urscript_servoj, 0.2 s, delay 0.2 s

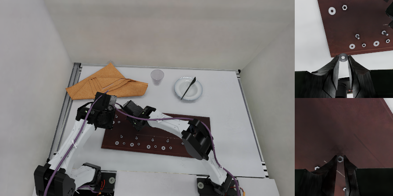R joints 57 129 104 -41 7 10, 284 108 38, 31 28 -91, 71 -71 3, 11. L joints -13 68 59 -56 -1 -5, 239 247 147, 40 -8 -91, -14 -99 3, 19. Camera -102 37 995, 51 3 -86, 5 -100 0
servoj([0.9959, 2.2537, 1.8094, -0.7074, 0.1221, 0.1723]) # right
rq_move(225) # right
servoj([-0.2261, 1.1917, 1.0278, -0.9726, -0.0114, -0.0923]) # left
rq_move(205) # left

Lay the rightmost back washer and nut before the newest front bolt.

servoj([0.9737, 1.9184, 1.4182, -0.5515, 0.1414, 0.2041]) # right
rq_move(255) # right
servoj([-0.4595, 1.2213, 1.0191, -0.9462, -0.0932, -0.2320]) # left
rq_move(239) # left
